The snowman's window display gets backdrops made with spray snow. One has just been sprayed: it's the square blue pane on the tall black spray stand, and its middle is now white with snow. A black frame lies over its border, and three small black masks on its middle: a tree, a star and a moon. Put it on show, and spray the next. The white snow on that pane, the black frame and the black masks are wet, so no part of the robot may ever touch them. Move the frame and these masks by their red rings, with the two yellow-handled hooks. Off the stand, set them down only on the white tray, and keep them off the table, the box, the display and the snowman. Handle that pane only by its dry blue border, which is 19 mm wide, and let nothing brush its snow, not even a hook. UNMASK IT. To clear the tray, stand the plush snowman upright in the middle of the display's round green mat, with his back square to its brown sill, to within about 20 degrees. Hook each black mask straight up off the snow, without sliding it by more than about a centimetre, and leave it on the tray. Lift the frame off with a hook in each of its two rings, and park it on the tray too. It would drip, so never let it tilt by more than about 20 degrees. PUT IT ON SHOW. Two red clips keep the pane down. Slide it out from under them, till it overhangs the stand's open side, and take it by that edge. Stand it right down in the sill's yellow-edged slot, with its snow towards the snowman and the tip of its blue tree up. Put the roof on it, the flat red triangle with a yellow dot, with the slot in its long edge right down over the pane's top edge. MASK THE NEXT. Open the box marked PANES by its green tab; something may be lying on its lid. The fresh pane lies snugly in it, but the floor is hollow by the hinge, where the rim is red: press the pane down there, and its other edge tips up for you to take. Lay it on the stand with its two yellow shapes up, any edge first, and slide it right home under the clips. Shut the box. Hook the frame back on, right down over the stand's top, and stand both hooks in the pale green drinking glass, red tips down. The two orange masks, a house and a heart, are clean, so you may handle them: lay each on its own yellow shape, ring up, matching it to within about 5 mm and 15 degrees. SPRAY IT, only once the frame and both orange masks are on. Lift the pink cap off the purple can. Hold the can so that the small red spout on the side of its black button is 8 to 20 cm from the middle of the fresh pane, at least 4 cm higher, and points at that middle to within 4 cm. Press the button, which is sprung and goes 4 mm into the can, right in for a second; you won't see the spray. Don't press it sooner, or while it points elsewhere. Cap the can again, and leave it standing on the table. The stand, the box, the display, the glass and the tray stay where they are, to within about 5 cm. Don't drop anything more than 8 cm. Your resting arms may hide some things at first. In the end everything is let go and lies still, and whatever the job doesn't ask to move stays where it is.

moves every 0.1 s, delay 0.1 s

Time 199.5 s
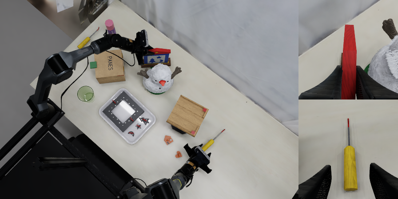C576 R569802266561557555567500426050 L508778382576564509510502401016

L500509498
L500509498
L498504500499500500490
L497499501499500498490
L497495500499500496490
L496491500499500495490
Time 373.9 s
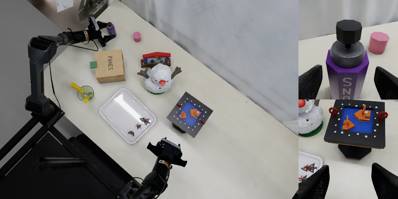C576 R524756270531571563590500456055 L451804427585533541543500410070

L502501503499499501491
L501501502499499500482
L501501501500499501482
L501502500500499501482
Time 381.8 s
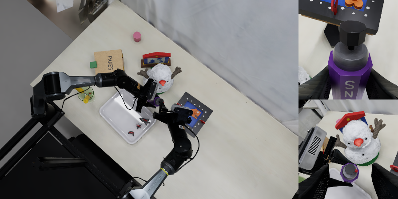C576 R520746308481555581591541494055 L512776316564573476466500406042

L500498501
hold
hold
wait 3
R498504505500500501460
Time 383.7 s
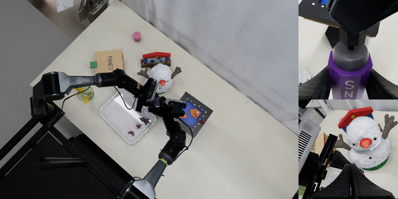C576 R514755316477553582590543497000 L512775317565572477466501406042

R498513500
R498513500
R498514500
R497515500
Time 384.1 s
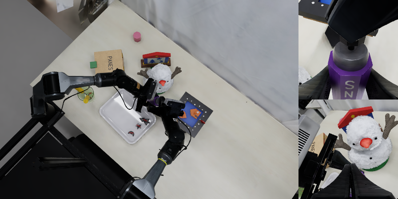C576 R514756317478552582590543497000 L512776317565572477466500406042

R497514499
R498513498 L501498500
R500512497497501501500 L501498500
R500512497497501501500 L501498499
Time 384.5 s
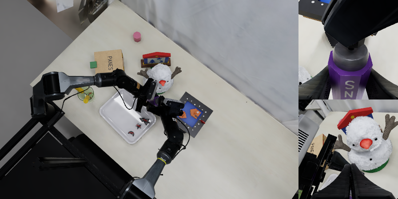C576 R513757318479552583590543496000 L511776317565573477466501406042

R499512497497501501500 L501498500
R499512497497501501500 L501498500
R500511497 L501498500
R500509497 L502498500
R500507498 L502497501
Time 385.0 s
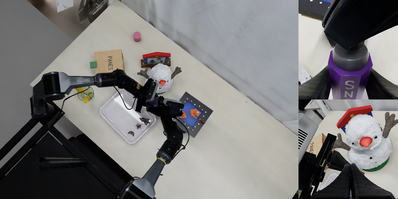C576 R513758318479552583590543495000 L511776316564573476466500406042

R500505498 L502496501
R500504499 L502495501
R500503499 L502495501
R500503499 L502495501
R500503499 L502495501
R500503499 L502496501
R500503499 L502496501
R500502499 L502496501
R500502499 L502496501
R500502499 L502496501
R500502499 L502496501
R500502500 L501496501
R500502499 L501497501
R500502499 L501497501
R500502499 L501497501
R506493497 L501497501
R511483495 L501497501
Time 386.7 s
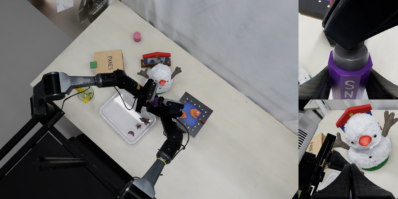C576 R513758318479553583590544495000 L511777316564573476465500406042

R513474490 L501497501
R515468485
R514467474500500497540 L498504501
R511465467501501496540 L496509499
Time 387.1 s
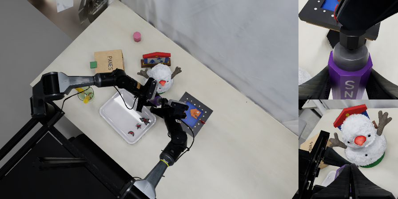C576 R518756314479556581589545492006 L513773317567571478467502406042

R506466471502500496540 L496513497499502503490
R503473471501503493524 L488508505502499505490
R502481470500505491510 L480501516505496505490
R503485468499508489500 L475493525507493505490
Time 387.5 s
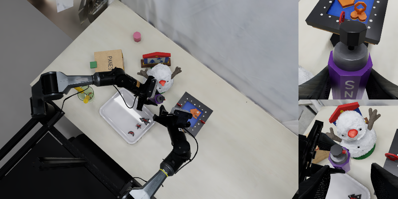C576 R520752304483560578591541489054 L512770319569570480469503405042

R504484477500507491500 L479495522506494504490
R507485477500508489500 L479495524507493503490
R508486474500509488500 L477496526508492503490
R509488469499510486500 L475494530509490503490
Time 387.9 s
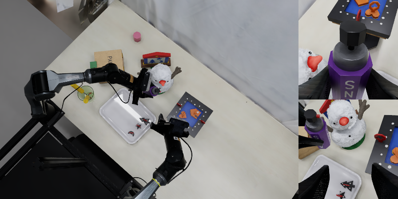C576 R520754295493566575593532481055 L507764327570571491477510403042

R508485478501508489500 L481498524507492503490
R508485478501509489500 L481499526507491502490
R509486474500510488500 L479501529508490502490
R509488468499511486500 L476500535510489502490
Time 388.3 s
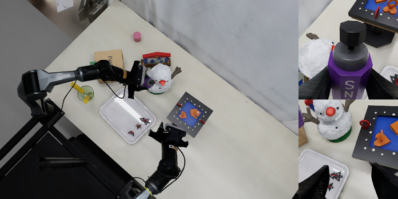C576 R521756284507571570594519471055 L500758337571570506489519402042

R508486478501508489500 L482502526507492502490
R508486478501508489500 L483504528507492501490
R508487475500509488500 L481506532508490500490
R509488470499511486500 L478507538509488500490
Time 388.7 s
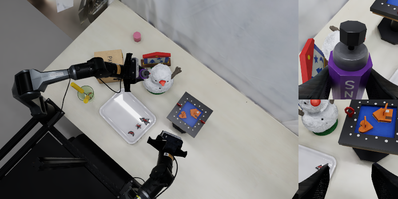C576 R521759277518573566593510464055 L495756345571568517499525403042

R508486480501508489500 L479510542508488499490
R506483491503505492500 L481513543507488498490
R503480500505502495500 L482516543507489497490
R503480503506502496500 L487515529505492499490
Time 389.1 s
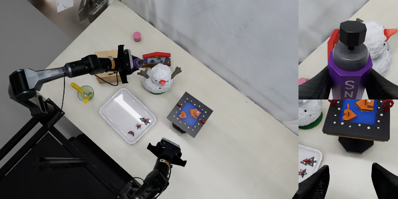C576 R523761270528575560590500457055 L489756359570564533515532406042

R502480503506501496500 L488517528504493498490
R502480504506501496500 L488519531503493497490
R502483503505501496500 L487522536503492496490
R502486503504501497500 L489520528502494498490
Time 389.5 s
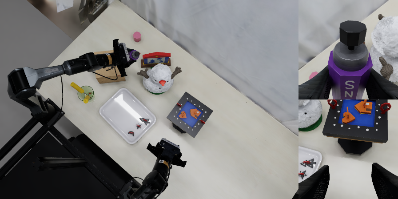C576 R523758270530573562590500456055 L484759371569557544528534410042

R502490503503500498500 L490524527501495497490
R501495501 L489527529500495496490
R501498501 L488530534500494495490
L490526526499496498490
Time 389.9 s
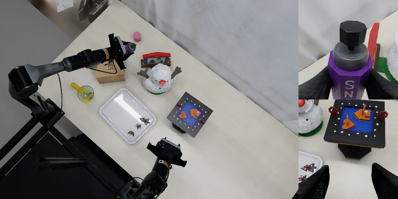C576 R524756270531571563590499456055 L480763382570551551539533414042

L489525526499497497490
L487524528499497495490
L485526533498497493490
L489524523498498496490
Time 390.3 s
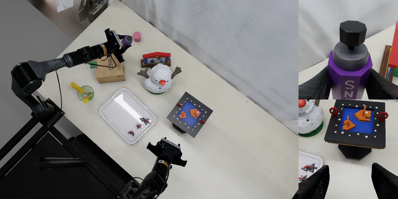C576 R523756270531571563590499456055 L477766391570546555546530417042

L488524523498499496490
L487524525498499495490
L484525530498499493490
L487523521498500496490
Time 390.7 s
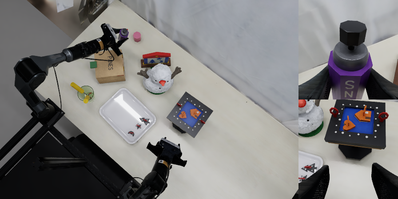C576 R523756270531571564590499457055 L471769404571539558554524419042

L487524520497501496490
L486526522497503495490
L484528527497504494490
L488523520497503496490
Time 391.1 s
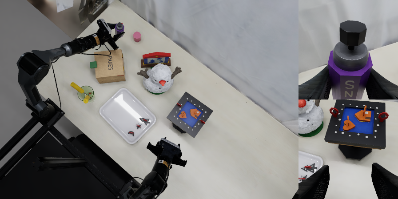C576 R523756270531571564590499457055 L465774413574534558556518419042

L488524518496504496490
L488526518496506496490
L485532520495508496490
L487528514495506498490
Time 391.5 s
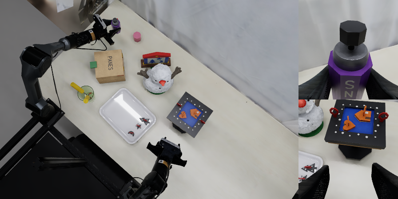C576 R523756270531571564590499457055 L460780422578531555555511417042

L487532510494507499490
L487536508493508500490
L486539507492509500490
L487535504493507501490
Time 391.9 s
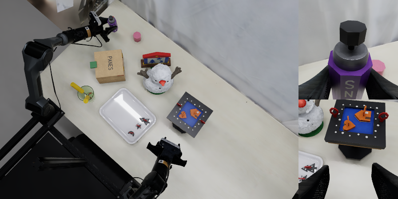C576 R523756270531571564590499457055 L455787427581531549550505414042

L491533500494506501490
L496531498496505501490
L499529496496505500490
L500528495497503501490
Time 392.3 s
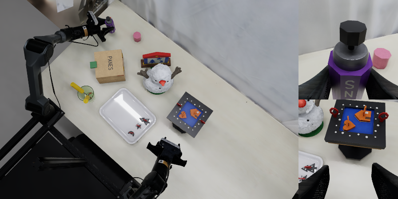C576 R523756270531571564590499457055 L451794429583533545547502412042

L501525494498503501490
L500522495
L501520495
L500516496
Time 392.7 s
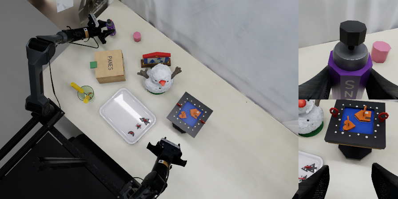C576 R523756270531571564590499457055 L452799428584533543545500411042

L500516496
L501517496
L501517496
L500515496
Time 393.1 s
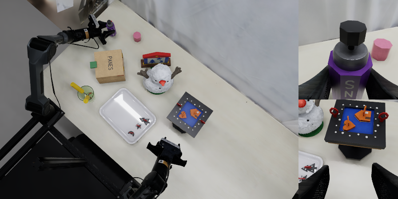C576 R523756270531571564590499457055 L452801429584533543545500411042

L500513495
L501511495
L501510495
L501511495
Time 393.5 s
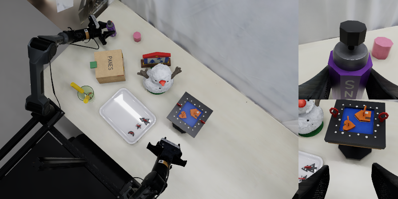C576 R523756270531571564590499457055 L452802429584533543545500411042

L501511495
L501509495
L500506496
L500503497
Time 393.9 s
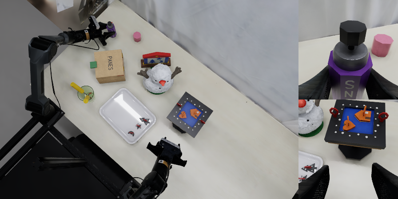C576 R523756270531571564590499457055 L452804428584534542545500411042

L500503498
L500503498
L500503498
L499502498
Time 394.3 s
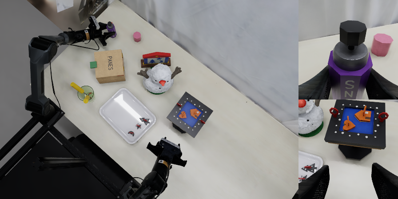C576 R523756270531571564590499457055 L452804428584534542545500411042

hold
hold
hold
hold
L500500500500500500540
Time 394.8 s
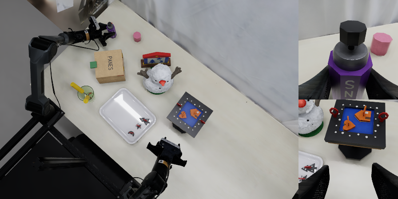C576 R523756270531571564590499457055 L452804427584534542545500411042

L500500500500500500540
L500501500500499501528
L499502501499499501508
L498502501
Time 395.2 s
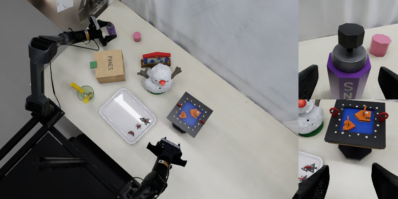C576 R523756270531571564590499457055 L452803427585533542544500410081

L498503501
L499503501
L491497496
L483490492
L477486489
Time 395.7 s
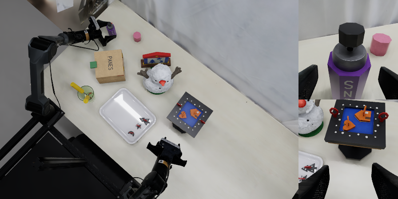C576 R523756270531571564590499457055 L450803426584534542545500411081

L475484488
L478475486499497501500
L481468484498493502500
L487459479495486504491
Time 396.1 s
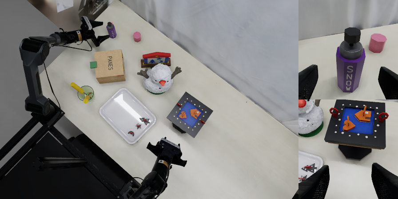C576 R523756270531571564590499457055 L441795423582536545549500413081

L492455474493481505491
L507464472491482504493
L519474472490486502500
L525483472490488502500
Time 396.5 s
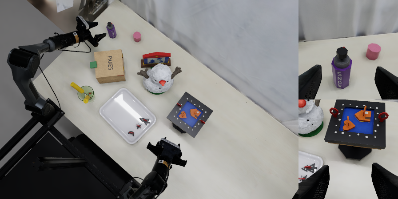C576 R523756270531571564590499457055 L442780414570544557564497423070

L518491481492492501500
L522498486492493501500
L530503488491493502500
L539502487490493502500
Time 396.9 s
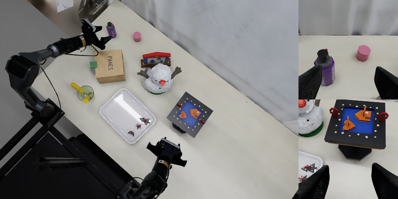C576 R523756270531571564590499457055 L450779408563551558571493430070

L531499492493495501500
L531505500492493501500
L534511506491490503500
L540515508490488503500
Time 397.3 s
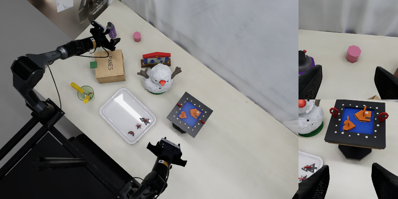C576 R523756270531571564590499457055 L461780407558557558576489436070

L529511505493492502500
L525512512495490503500
L526514520495487504500
L526513523495485504500
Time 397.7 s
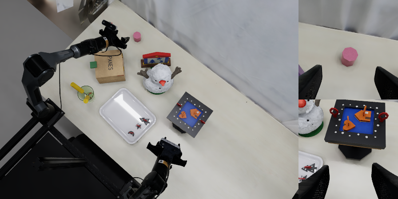C576 R523756270531571564590499457055 L470783409550563560582487445070

L526519520496485506500
L524525519495485507500
L521525517496486507500
L515527509496490507500
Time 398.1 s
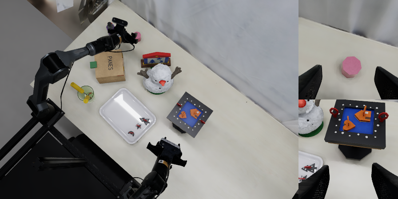C576 R523756270531571564590499457055 L479791417533569564592491462070

L511525502496494507500
L509522498497496506500
L508518498497498505500
L507514498498499504500
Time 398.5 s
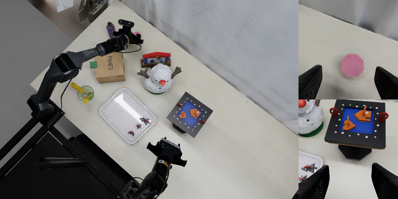C576 R523756270531571564590499457055 L481798418525573563595496468070

L506512499499499504500
L506510499499499503500
L506510498499500503500
L506509498499500503500
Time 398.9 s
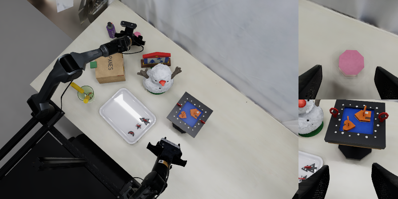C576 R523756270531571564590499457055 L482801417521575562595498470070

L505509499499500503500
L504507499
L504504499
L503502499
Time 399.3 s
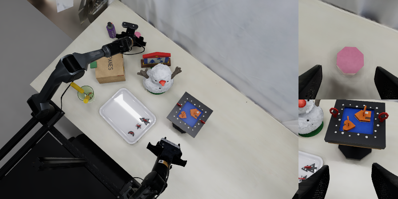C576 R523756270531571564590499457055 L483804417519577561596500471070

L503501500
L503501500
L503501499
L503501499
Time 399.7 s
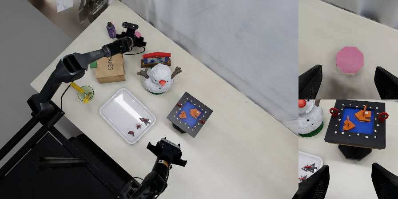C576 R523756270531571564590499457055 L483804417519577561596500470070

L502500500
hold
hold
hold
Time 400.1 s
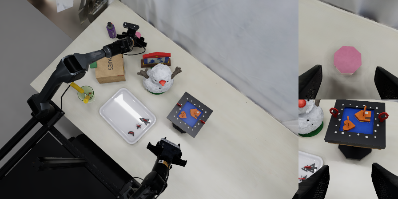C576 R523756270531571564590499457055 L484804417519577561595500470070

hold
L500507506
L501513511
L501514511
L501512511
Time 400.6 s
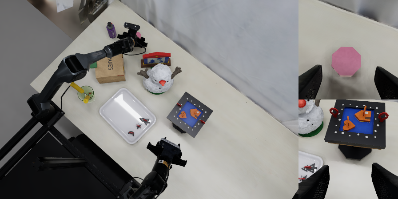C576 R523756270531571564590499457055 L485808418519577561595501469070

L501509511
L502507510
L501506508500499499500
L501506507
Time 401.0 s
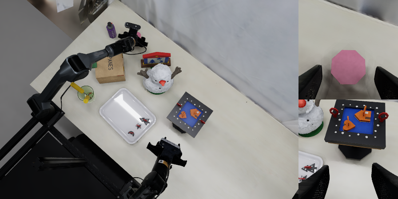C576 R523756270531571564590499457055 L485811421518577561595502469070

L501506507
L500506508
L499505508
L498503506500499500495
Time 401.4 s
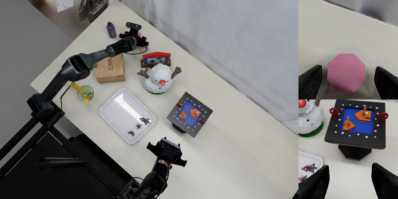C576 R523756270531571564590499457055 L486813422519577561595501469070

L498501504500499500495
L498500502500499499492
L498500502500499499492
L498500502500499499492
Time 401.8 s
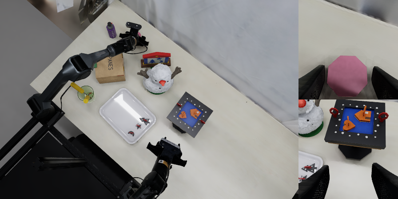C576 R523756270531571564590499457055 L486813423518577561595501470061

L498500502500499500492
L498500502500499500492
L498500502500500500492
L499500501500500500492
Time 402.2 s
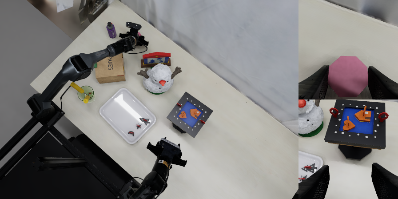C576 R523756270531571564590499457055 L486813423518577561595501470049

L499500501500500500492
L500500500500500500492
L501500499500500500492
L501500499500500500495
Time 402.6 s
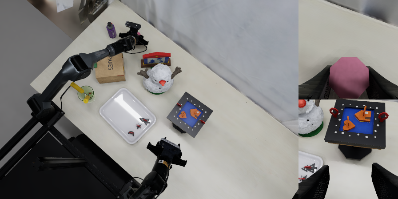C576 R523756270531571564590499457055 L486813424518577561595501470042

L500500500500500500495
L500500499500500500506
hold
hold
